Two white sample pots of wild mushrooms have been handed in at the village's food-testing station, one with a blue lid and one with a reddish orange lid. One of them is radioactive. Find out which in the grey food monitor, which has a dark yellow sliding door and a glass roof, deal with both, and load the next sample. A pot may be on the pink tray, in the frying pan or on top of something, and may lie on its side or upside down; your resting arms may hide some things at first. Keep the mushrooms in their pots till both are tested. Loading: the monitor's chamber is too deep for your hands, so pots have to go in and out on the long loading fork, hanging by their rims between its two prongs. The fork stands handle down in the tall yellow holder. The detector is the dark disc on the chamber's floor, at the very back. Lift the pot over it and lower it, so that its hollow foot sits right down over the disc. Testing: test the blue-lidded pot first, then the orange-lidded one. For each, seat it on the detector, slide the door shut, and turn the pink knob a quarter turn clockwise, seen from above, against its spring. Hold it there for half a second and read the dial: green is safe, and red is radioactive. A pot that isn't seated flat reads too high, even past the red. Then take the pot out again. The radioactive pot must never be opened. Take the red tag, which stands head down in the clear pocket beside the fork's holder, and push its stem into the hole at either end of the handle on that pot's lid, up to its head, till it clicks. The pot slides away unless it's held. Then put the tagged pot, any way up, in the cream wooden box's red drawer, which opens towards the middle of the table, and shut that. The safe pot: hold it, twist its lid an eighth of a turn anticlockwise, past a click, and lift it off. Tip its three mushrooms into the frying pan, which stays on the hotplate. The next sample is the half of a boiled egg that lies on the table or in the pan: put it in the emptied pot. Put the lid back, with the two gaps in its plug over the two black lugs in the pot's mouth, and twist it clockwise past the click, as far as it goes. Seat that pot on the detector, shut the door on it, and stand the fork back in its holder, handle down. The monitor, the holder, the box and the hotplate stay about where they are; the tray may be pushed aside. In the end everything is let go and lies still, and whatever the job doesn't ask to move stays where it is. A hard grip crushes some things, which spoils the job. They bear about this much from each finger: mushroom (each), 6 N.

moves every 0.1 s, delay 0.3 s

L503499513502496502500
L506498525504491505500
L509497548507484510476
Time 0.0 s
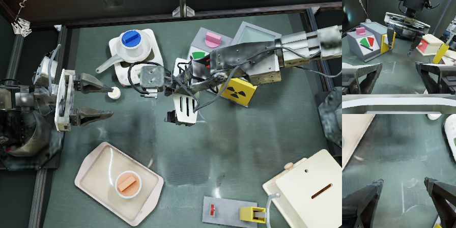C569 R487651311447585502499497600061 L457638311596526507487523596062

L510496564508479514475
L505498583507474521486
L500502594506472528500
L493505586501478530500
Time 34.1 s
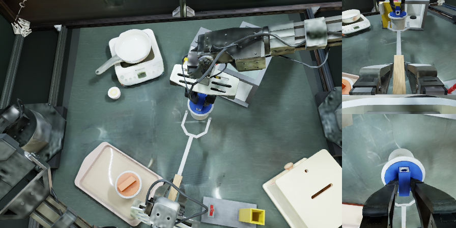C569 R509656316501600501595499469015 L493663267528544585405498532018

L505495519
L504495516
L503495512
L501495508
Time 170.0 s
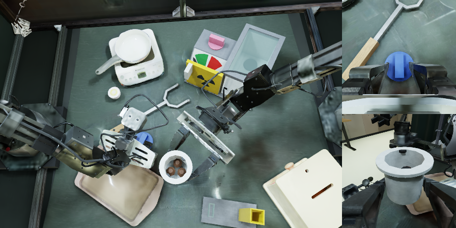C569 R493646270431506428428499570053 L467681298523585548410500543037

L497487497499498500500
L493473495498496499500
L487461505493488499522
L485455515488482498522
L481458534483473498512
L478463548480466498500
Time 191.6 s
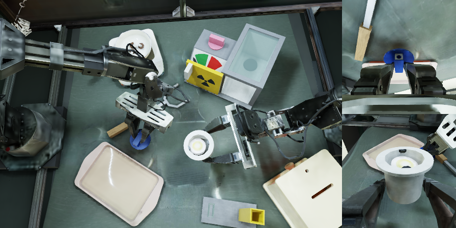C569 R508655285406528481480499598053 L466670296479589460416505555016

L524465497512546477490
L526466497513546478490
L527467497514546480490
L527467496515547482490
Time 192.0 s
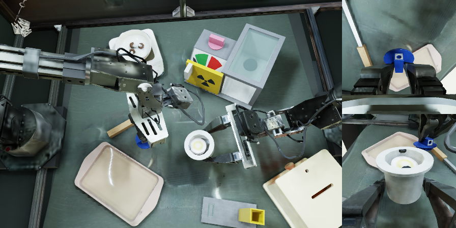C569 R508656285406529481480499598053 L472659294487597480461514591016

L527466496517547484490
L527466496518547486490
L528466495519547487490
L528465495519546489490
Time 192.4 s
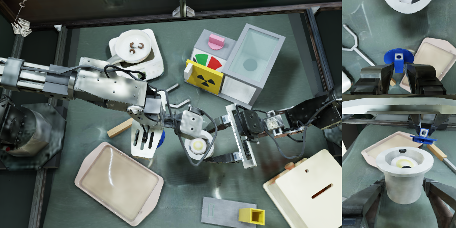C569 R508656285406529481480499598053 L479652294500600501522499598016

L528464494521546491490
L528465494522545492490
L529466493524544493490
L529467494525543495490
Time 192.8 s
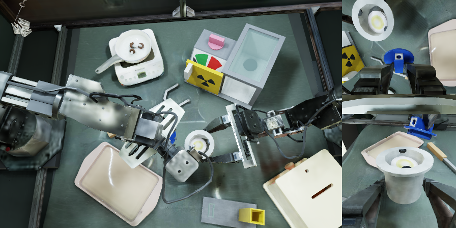C569 R508656285406529481480499598053 L486645292513598517568479570016

L527472494527542498490
L527476493528541501490
L526485494527536502490
L525492494525531503490
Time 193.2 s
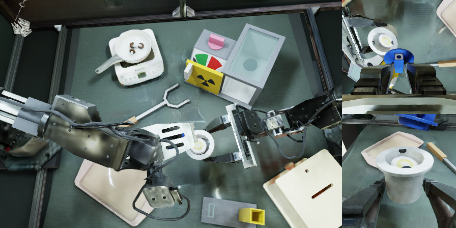C569 R508656285406529481480499598053 L494637290529590532593465513016

L521502496518522502490
L518508498512514500490
L513510500506507499490
L508511501503503499490
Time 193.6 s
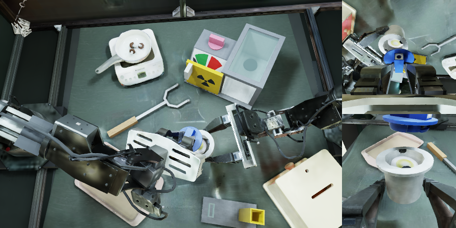C569 R508656285406529481480499598053 L503634287543579544587479455016

L505506502
L503501502
L502497502
L502496501
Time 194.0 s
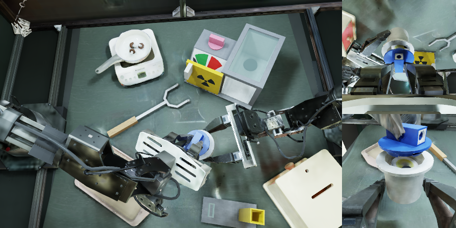C569 R508656285406529481480499598053 L507639286546576546582484445016

L502497501
L502497501
L501497501
L501498501
hold
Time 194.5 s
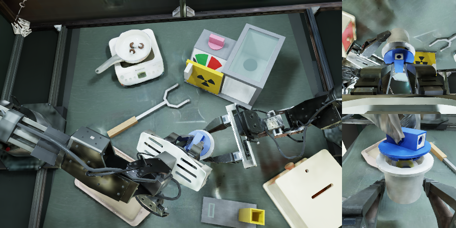C569 R508656285406529481480499598053 L507639286546576546582483445016

L501498501
hold
L500498501
L501498501
L500498501
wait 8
L501500500
L501501499500498500490
L501502499
L502503498499498501490
L502504498
L502504498
L502504498
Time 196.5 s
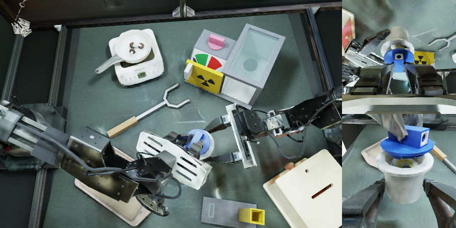C569 R508656285406529481480499598053 L507638287546575547583483447016

L502504498
L502504498
L501504498
L501502499
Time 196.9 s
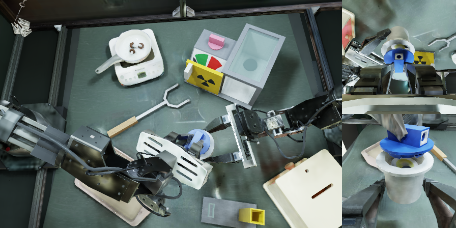C569 R508656285406529481480499598053 L507638287545576547583483447016

hold
hold
hold
hold
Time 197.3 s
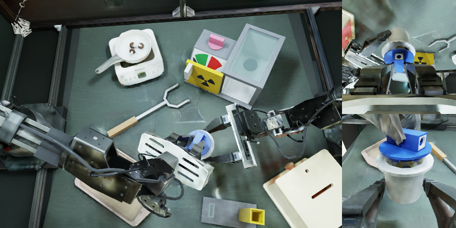C569 R508656285406529481480499598053 L507639287545576547583483448016

hold
hold
L500501500
L501502500
L501502500
L501503500
L501502500
L500502501
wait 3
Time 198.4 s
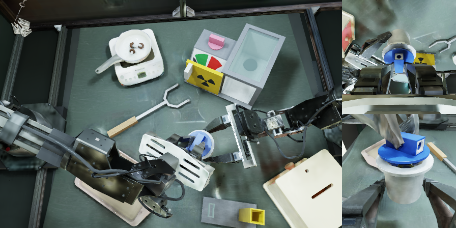C569 R508656285406529481480499598053 L508640286545576546583483447016

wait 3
L500504501
L501506501
L501507501
L500507501
R499498501 L500507501
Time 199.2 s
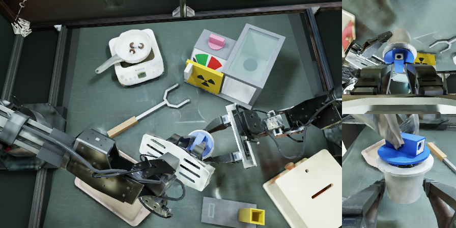C569 R508656285406529481480499598053 L508640286545576547583483447016

L500506501
L499506500
L499504501
R499498501 L499505502
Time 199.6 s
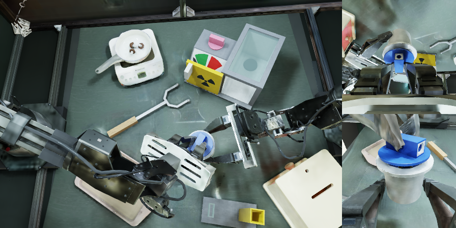C569 R509657285407530481480499598053 L509641286545576547583482448016

L499505501
L499503501
L499502500
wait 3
L499501500
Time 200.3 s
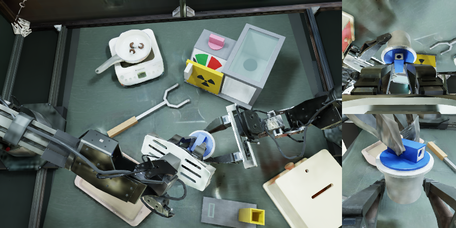C569 R509656285406530481480499598053 L509642287545576547583483447016

L500502500501500501490
L501504500500501502490
L502506499500502503490
R499498499 L503504499502508503490
L502504499503514502490
R499498499 L502504500503518502490
R499497499 L501504499503520502490
R499498500 L501505499504520502490
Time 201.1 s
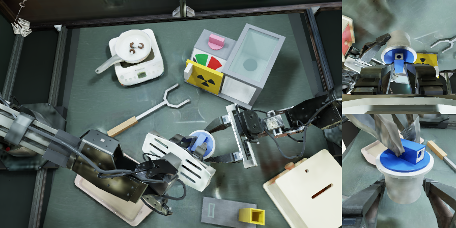C569 R509657285407530481480499598053 L509643287546576546580486442016

R499497500 L501505499504521501490
L501505499504521501490
L501504499504521501490
L499505500504521502490
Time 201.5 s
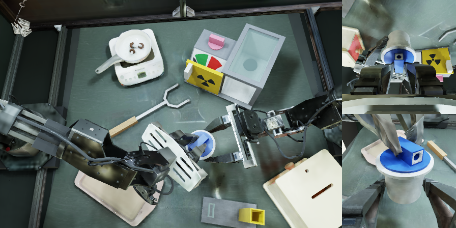C569 R509657285407530481480499598053 L509643286553575539567490426016

L499505499504521502490
R499498499 L500505499504520502490
L499506500504520502490
L499506499504520502490
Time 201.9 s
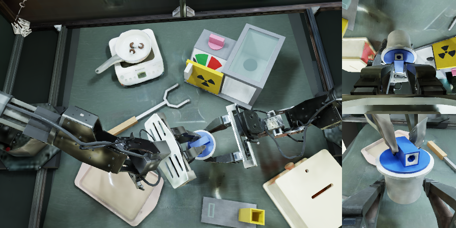C569 R509657285407530481480499598053 L510643286562574528545496411016

L499506500503520502490
L499506499503516502490
L500500500500500500490
L500500500500500500490
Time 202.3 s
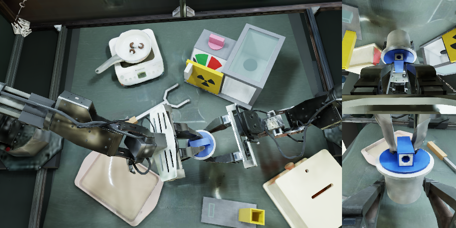C569 R509657285406530481480499598053 L510643285566573515520502402016

hold
L500502499
L500502499
hold
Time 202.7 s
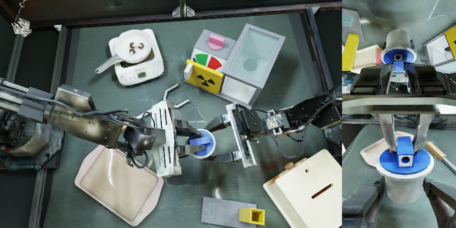C569 R508656286406529482481499598053 L509642286567573510512503401016

hold
hold
L500502500
hold
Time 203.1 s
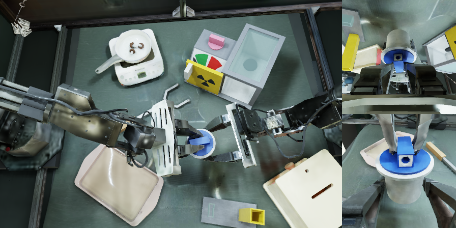C569 R508656286406529482481499598053 L509642286567573510511503401016

L500502500
L501501500501501500522
L501501500500500500522
L500500500499499500516
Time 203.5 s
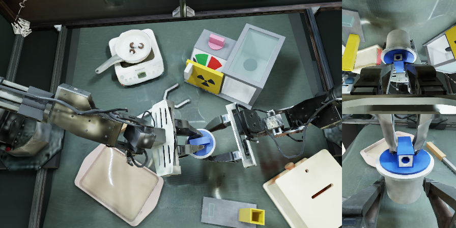C569 R508656286406529482481499598053 L509642286567573509511503401016

R502502500
R502502501
R501502501
hold
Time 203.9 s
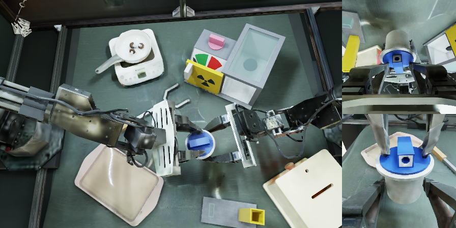C569 R508656285406529481480499598053 L510643286567573509509504401037

R501502501 L491490499498499500500
L482481499497498500500
R501502500 L475478498489494498500
R501502501 L471478498482490496500
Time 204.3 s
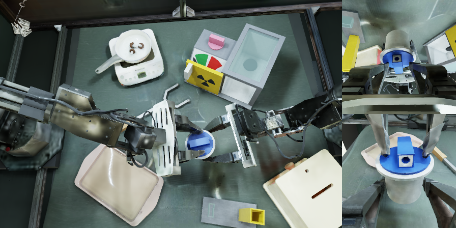C569 R508656285406529481480499598053 L510643286567573509510504401037

R501502501 L473488499472483495500
R502502501 L476494502465478494500
R501502501 L479500505461474494500
R502503501 L480501507459472494500
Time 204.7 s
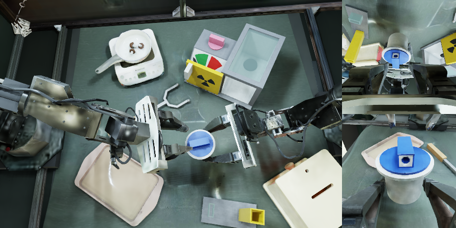C569 R508656285406529481480499598053 L501637286567574505521488403037

R501502501 L480504507459471494500
L480506507459471495500
L481506507461472495500
L483506507463474496500
